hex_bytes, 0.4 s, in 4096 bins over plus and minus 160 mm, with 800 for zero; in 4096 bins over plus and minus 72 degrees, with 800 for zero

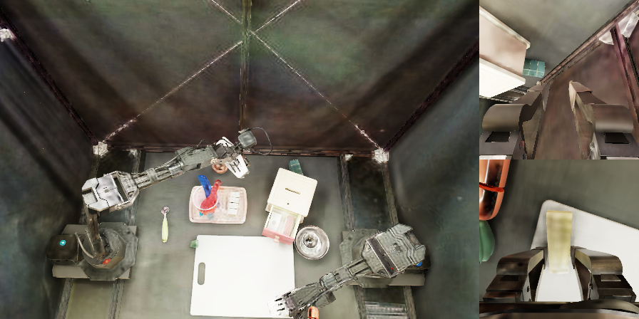R 181 1233 62, 0 100 1, -96 0 -29, 27. L 38 1079 527, 53 79 32, -52 0 85, 20. Camera 1253, 1 90 44, 100 -2 0

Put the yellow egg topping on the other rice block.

7447CA4E07F07F4836C18800800800800800800A51
